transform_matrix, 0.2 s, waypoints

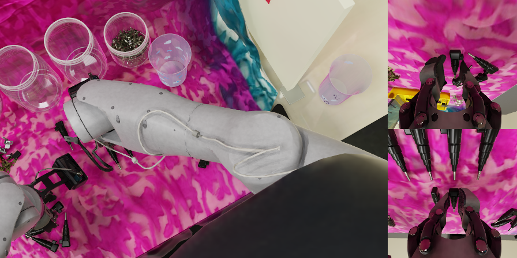R 436 68 18, 0 0 -100, 0 -100 0, 15. L 371 278 17, 1 0 -100, -98 -19 -1, 22. Camera 195 22 1050, 17 -10 -98, -49 -87 0
right matrix: 1.000 0.000 -0.002 0.436 0.000 -1.000 0.001 0.068 -0.002 -0.001 -1.000 0.018; gripper: 0.015
left matrix: 0.193 -0.981 0.008 0.371 -0.981 -0.193 0.000 0.278 0.001 -0.008 -1.000 0.017; gripper: 0.022

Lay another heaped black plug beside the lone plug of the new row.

right matrix: 1.000 0.000 -0.001 0.436 0.000 -1.000 0.001 0.067 -0.001 -0.001 -1.000 0.018; gripper: 0.028
left matrix: 0.194 -0.981 0.001 0.367 -0.981 -0.194 -0.001 0.279 0.001 -0.001 -1.000 0.014; gripper: 0.006
